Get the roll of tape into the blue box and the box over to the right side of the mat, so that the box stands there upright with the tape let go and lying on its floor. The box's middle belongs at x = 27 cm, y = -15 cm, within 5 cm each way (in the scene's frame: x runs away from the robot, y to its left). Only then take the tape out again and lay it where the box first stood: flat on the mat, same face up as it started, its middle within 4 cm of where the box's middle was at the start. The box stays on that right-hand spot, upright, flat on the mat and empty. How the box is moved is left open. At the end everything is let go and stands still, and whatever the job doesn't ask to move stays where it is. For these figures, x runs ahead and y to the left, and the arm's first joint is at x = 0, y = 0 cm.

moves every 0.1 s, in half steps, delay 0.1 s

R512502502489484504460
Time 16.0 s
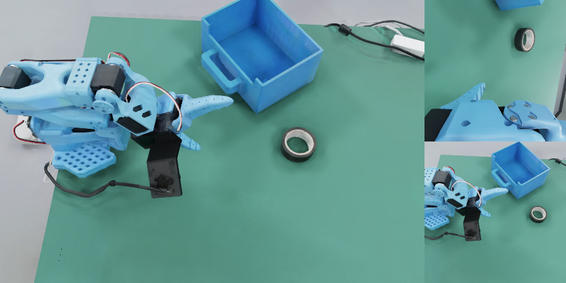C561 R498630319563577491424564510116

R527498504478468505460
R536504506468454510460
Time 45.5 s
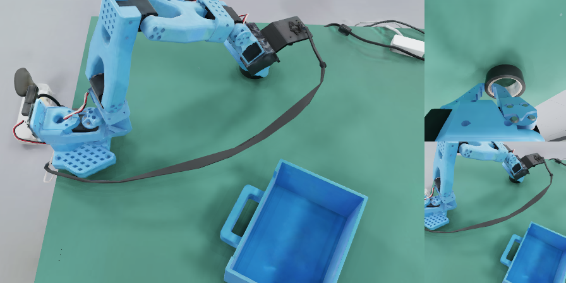C561 R519643363536591522550501413008

hold
hold
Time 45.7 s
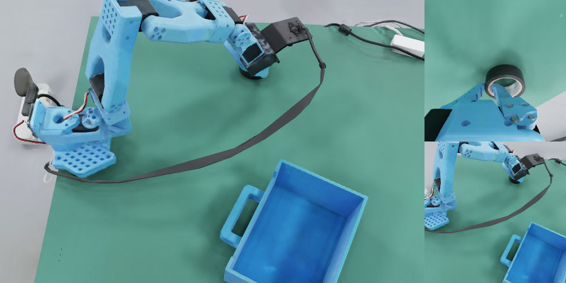C561 R519643363536591522550501413008

R506500489500506500522
R512500479500510500522
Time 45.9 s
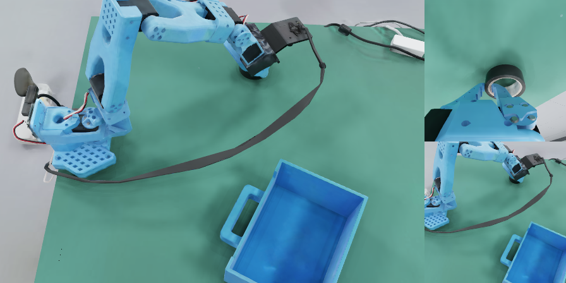C561 R519643363536591522550501413010

R505482484500506500517
R497466487
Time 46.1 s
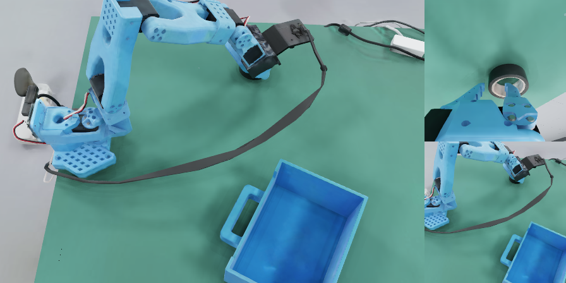C561 R520643362536591521548501412026

R489428488
R483400486
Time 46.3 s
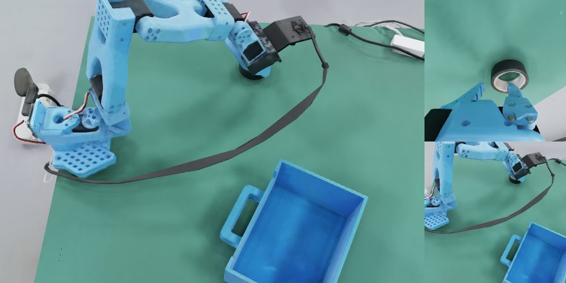C561 R519638361535591520548501412028

R494432492
R504476498504502495500
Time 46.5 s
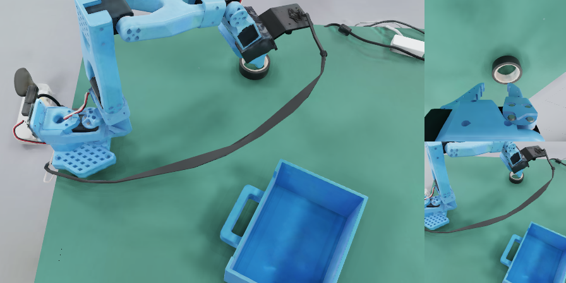C561 R516630359534592519548501412028

R501496496
R501498496
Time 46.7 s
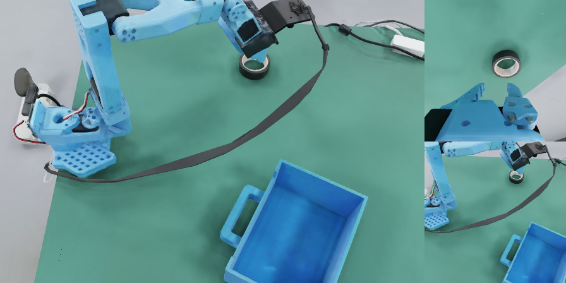C561 R517629359535592520548501412028

hold
R501498496
R500498497
hold
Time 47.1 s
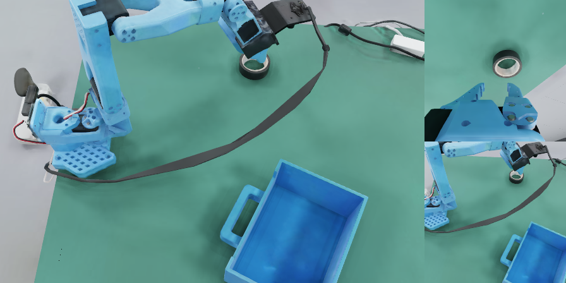C561 R517629359535591520547501412028

hold
hold
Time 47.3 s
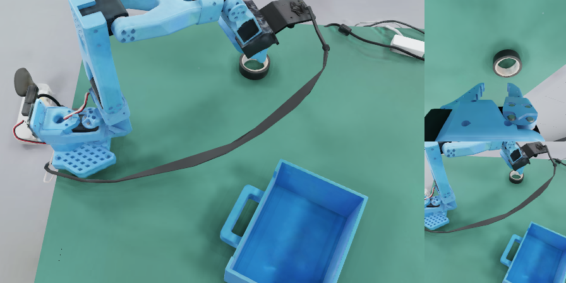C561 R517629359535591520547501412028

hold
hold
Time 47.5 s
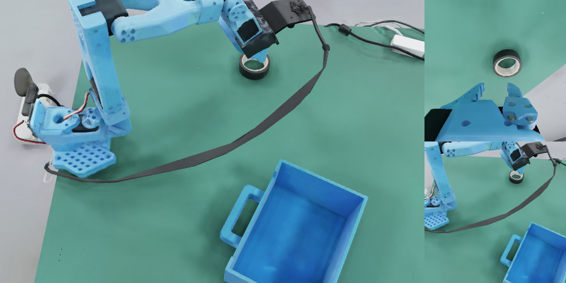C561 R517628359535591520547501412028

hold
hold
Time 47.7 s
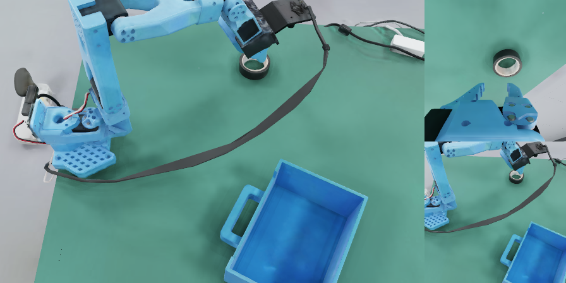C561 R517628359535591520547501412028

hold
hold
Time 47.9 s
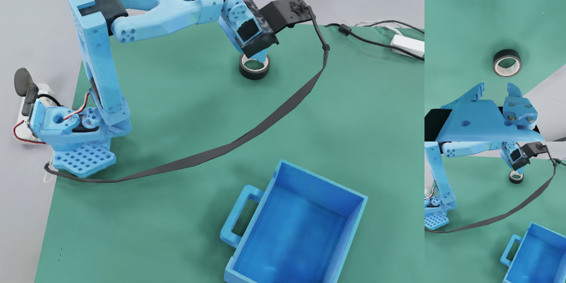C561 R517628359535591520547501412028

hold
hold
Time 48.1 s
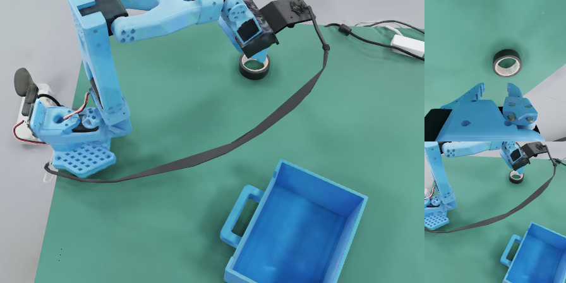C561 R517628359535591520547501412028

hold
hold
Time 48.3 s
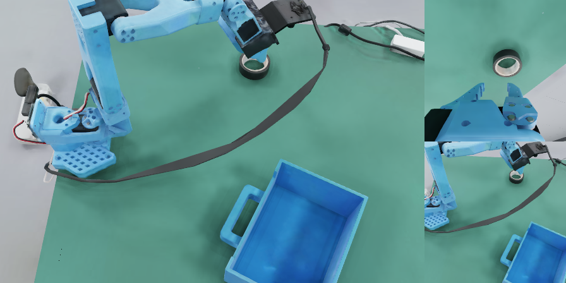C561 R517628359535591520547501412028

done
